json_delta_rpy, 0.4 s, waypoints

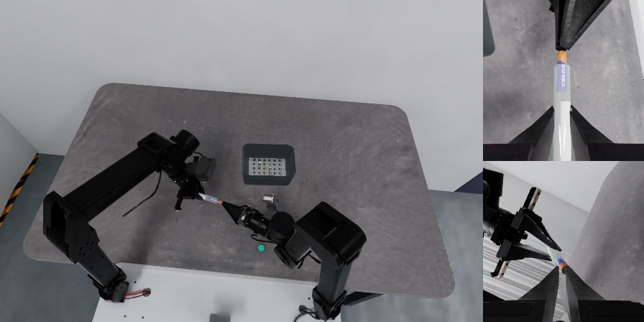R 241 5 136, 43 90 5, 40 -14 -90, 8. L 259 82 151, -7 -39 -92, -99 17 1, 16. Camera -113 -47 942, 54 2 -84, 7 -100 3

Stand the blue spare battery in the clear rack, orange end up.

{"right": {"position": {"x": -1.1, "y": -0.9, "z": -0.2}, "rotation": {"roll": 0.3, "pitch": 0.1, "yaw": 0.1}, "grip": 0.34}, "left": {"position": {"x": 1.5, "y": -3.2, "z": -10.3}, "rotation": {"roll": -13.0, "pitch": 1.3, "yaw": -1.4}, "grip": 0.00}}
